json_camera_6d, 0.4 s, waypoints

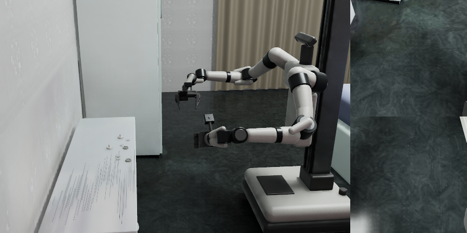R 70 -52 2176, 2 87 -50, -100 1 -2, 89. L 137 109 1780, -18 12 98, 98 -6 19, 89. Base. Camera 826, 0 -94 -34
{"right": {"position": [0.070, -0.052, 2.176], "rotation": [0.015, -0.495, -0.869, -1.000, 0.008, -0.022], "gripper": 0.089}, "left": {"position": [0.137, 0.109, 1.780], "rotation": [-0.086, -0.990, 0.111, 0.981, -0.064, 0.185], "gripper": 0.089}, "base": [0.000, 0.000, 0.000]}

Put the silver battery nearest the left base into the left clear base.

{"right": {"position": [0.072, -0.052, 2.170], "rotation": [0.022, -0.499, -0.866, -0.999, 0.021, -0.038], "gripper": 0.089}, "left": {"position": [0.136, 0.108, 1.781], "rotation": [-0.085, -0.990, 0.110, 0.981, -0.064, 0.184], "gripper": 0.089}, "base": [0.000, 0.000, 0.000]}
